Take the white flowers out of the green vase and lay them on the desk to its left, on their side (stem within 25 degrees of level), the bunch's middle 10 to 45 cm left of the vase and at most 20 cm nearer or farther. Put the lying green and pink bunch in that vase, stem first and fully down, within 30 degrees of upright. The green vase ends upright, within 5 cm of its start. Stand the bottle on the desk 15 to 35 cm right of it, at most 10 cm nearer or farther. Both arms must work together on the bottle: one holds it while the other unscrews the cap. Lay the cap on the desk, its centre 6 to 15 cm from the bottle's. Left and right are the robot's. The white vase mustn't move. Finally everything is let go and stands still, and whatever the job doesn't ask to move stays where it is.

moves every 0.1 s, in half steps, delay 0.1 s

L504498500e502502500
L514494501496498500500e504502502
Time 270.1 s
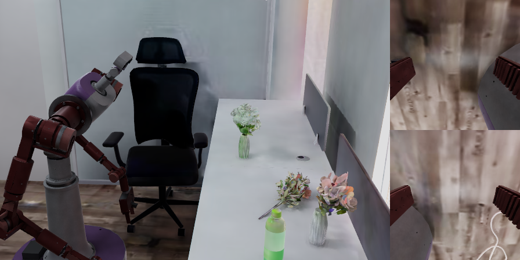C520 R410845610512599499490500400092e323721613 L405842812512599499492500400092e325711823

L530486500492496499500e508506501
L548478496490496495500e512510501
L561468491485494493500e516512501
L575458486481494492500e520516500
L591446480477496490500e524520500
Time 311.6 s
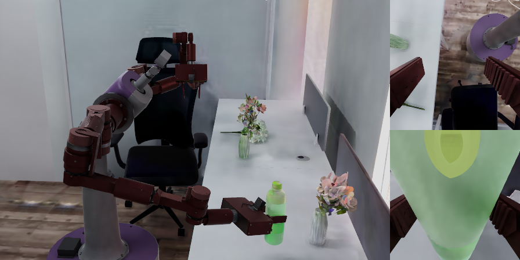C520 R566682562588519543544498410060e418633535 L495653789500594465400500500070e488639885

R562520758499472494490e616520514
R546528819501466494490e639530528
R517522699502478500490e586520521
R493524713502478502490e589526530
R462534806500468500490e625544554
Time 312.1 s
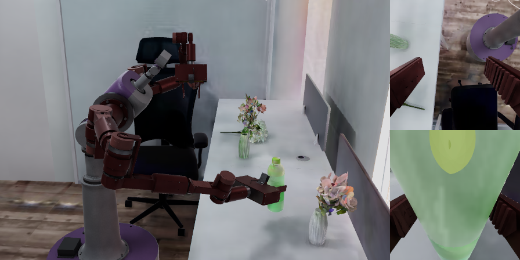C520 R577688623578517561562495422060e444638541 L495653789500594466400500499070e488639884

R460524722502474504490e588532541
R441522700503476506490e578532545
R400524755498470504490e598546566
R366518768501464508490e599552576
R384512693501472508490e572540564
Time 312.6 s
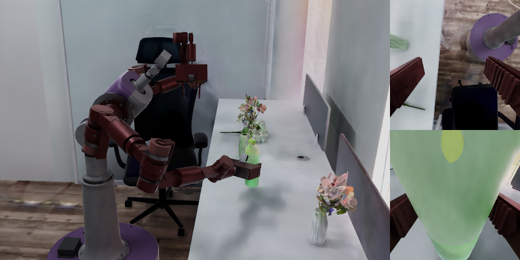C520 R554696691556521580582499443060e465648553 L495653789500594466400500500070e488639884

R423504613500482504490e542526541
R469502541500494502490e515512515
R495500508
hold
hold
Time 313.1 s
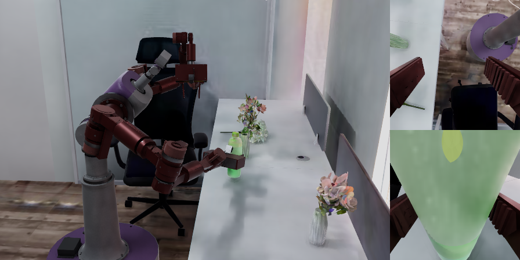C520 R545696706549521584586501449060e474653561 L495653789500594466400500499070e488639885

hold
R500512500e498508500
R500534500e496526502
R498540498e494530502
R500520498e498514502
R500504500
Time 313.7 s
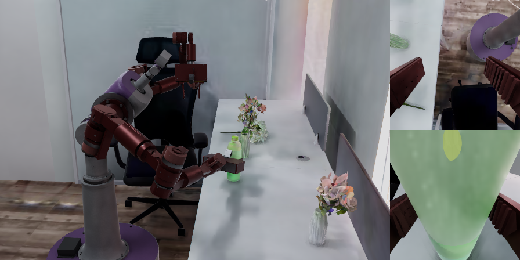C520 R544701706549521585586501450060e473656561 L495653789500594466400500499070e488639885

hold
hold
hold
L504498494500502500500e506498496
L514492479500508502500e521490482
L529486458498518504500e539482463
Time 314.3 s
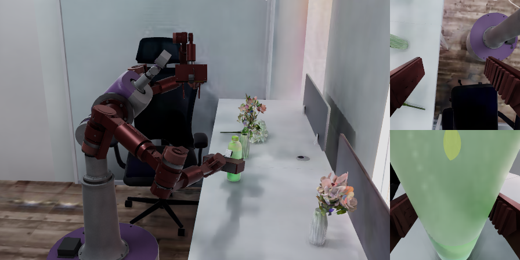C520 R545701706549521585586501450060e473657561 L496652788499594466400499502070e491637881

L543480436498526504500e553474441
L553480415498532506500e566462422
L562484395500538506500e570454402
L567490380502540504500e571446384
L568498368504540500500e564442368
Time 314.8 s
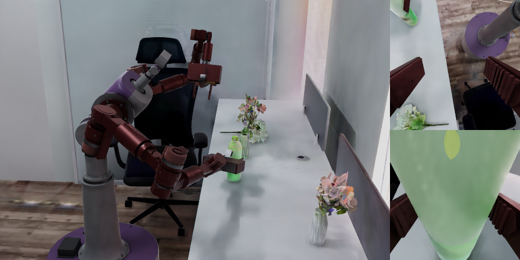C520 R545701706549521585586501450060e473657561 L511648764484593468406495534070e505628860

L569510360508538497500e555438355
L567522358512536495500e540438344
L563530362511536491500e525440339
L562536369513534487500e509446341
L559536381515532483500e493450344
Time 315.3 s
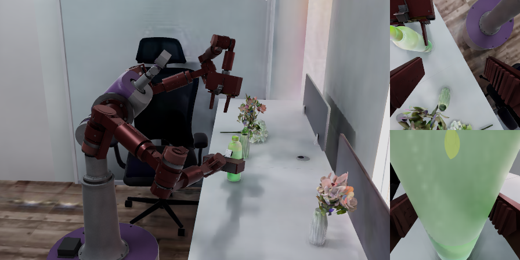C520 R545701706549521585586501450060e473657561 L531655725483597485425497566070e513612818

L552534395514530481500e482458355
L547528412514526479500e473466370
L540520426514522481500e471476386
L533512441511518483500e470484408
L523508458507512487500e477488436
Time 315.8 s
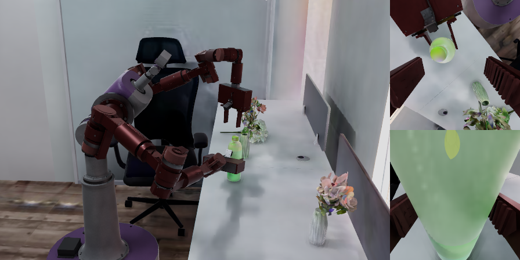C520 R545701706549521585586501450060e473657561 L541661705497600498441500581070e509605790

L514504477505508492500e485494463
L505502492e495498484
hold
hold
hold
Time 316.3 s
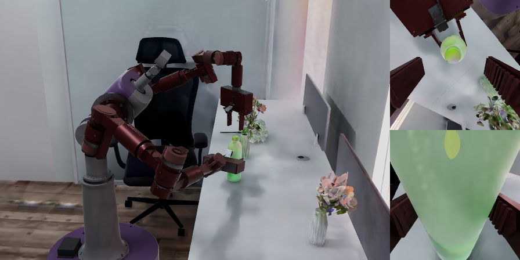C520 R545701706549521585586501450060e473657561 L543662703500600500443500582070e507605784

hold
L502528500e506512505
L504584498e517534515
L504598500e519538514
L500552502e511520509
L500510502
hold
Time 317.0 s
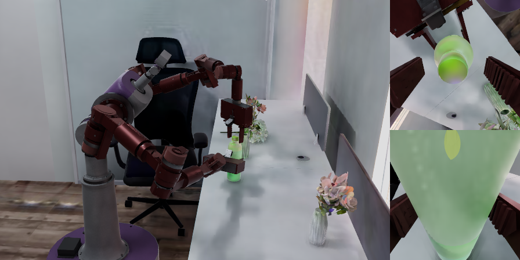C520 R545701706549521585586501450060e473657561 L543676703500600500443500582070e510609786

hold
hold
L500500498500500500460
L500500500500500500460
L500500500500500500460
L500500500500500500465
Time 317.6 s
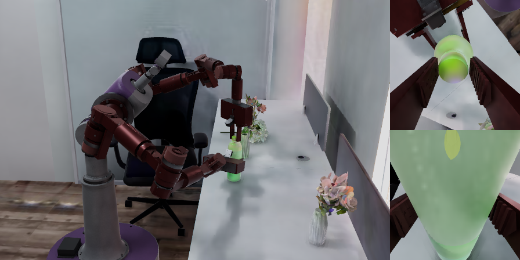C520 R545701706549521585586501450060e473657561 L543676703500600500443500582029e510609786

L500500500500500500472
L500500500500500500472
L500500500500500500472
L500500500500458500490
L500500500500416500490
L500498500500406500490
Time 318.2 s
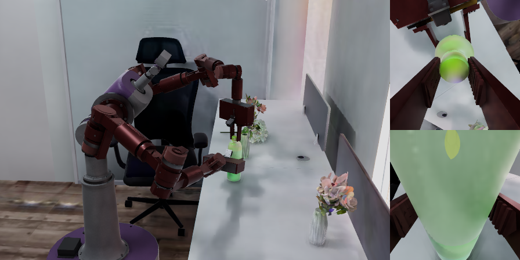C520 R545701706549521585586501450060e473657561 L543676703500600500414500552029e509607786

L500498500500406500490
L500498500500406500490
L500498500500406500490
L502496500500432500490
L502494500500458500490
